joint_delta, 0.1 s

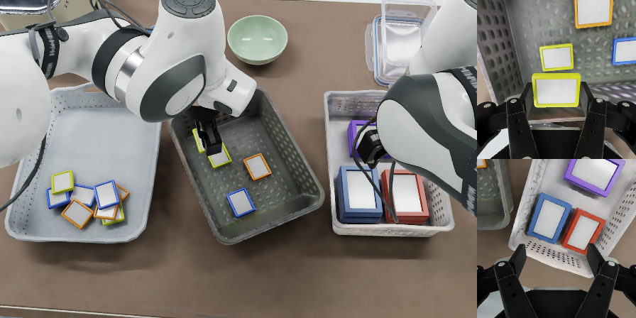R joints 2 -20 19 -137 10 120 -9, 410 -217 173, 3 3 -100, 43 -90 -2, 77. L joints -29 6 -9 -121 2 128 33, 475 102 89, 2 1 -100, -93 -38 -2, 57. Camera 11 -2 858, 48 4 -88, 8 -100 -1

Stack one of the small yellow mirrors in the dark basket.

R485553495552463477483501 L494559499522496533447484
